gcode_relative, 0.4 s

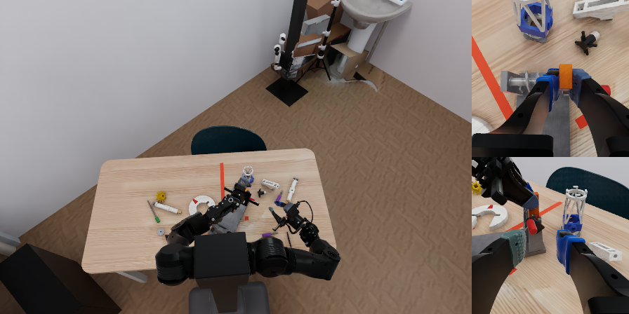R 256 -224 175, 74 65 -18, 66 -75 0, 30. L 346 -110 140, 56 -34 -75, -53 -85 -1, 10. Camera -162 -38 1334, 50 -3 -86, -8 -100 -1

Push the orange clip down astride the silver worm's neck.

T1 G91 G1 X0.0 Y0.0 Z0.0 A0.0 B0.0 C0.0 S30.6
T2 G91 G1 X0.1 Y-1.0 Z-11.1 A-0.1 B0.3 C0.1 S0.0
